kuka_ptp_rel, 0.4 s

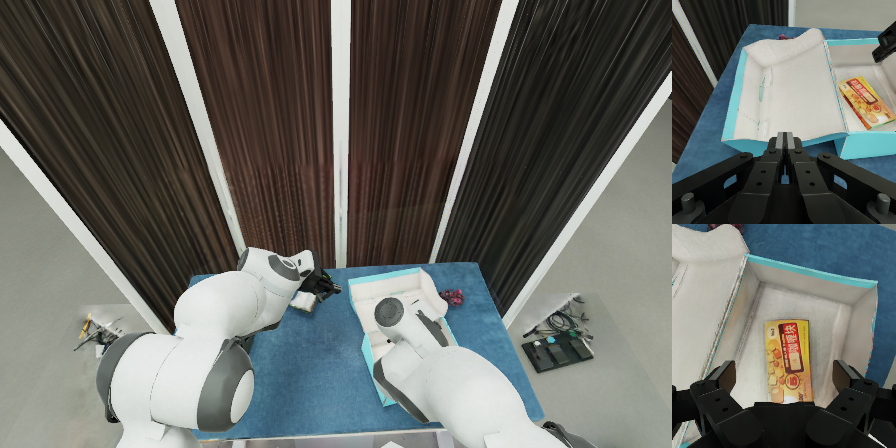R joints -16 -16 28 -159 -30 149 52, 407 -223 171, 20 -35 -91, -86 -51 0, 85. L joints -7 9 -5 -128 -71 135 75, 558 17 220, 17 -72 -67, -97 -22 -1, 1. Camera -42 -16 1154, 69 3 -73, 3 -100 -2

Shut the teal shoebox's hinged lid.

R: PTP_REL {A1 -0.33, A2 -0.08, A3 0.43, A4 0.06, A5 0.21, A6 -0.01, A7 -0.11}
R: GRIP(84.9)
L: PTP_REL {A1 0.07, A2 0.13, A3 -0.06, A4 0.13, A5 0.07, A6 -0.01, A7 0.00}
L: GRIP(0.1)
